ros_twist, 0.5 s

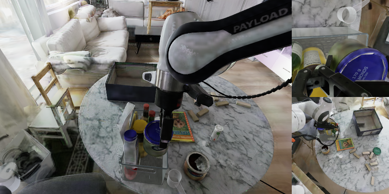R 555 214 196, -20 22 -95, -69 66 30, 88. Camera 369 454 597, 59 -51 -63, -63 -78 5

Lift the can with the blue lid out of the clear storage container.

twist: {linear: {x: -0.055, y: -0.129, z: -0.001}, angular: {x: -0.01, y: -0.01, z: -0.14}}
gripper: {position: 0.074}
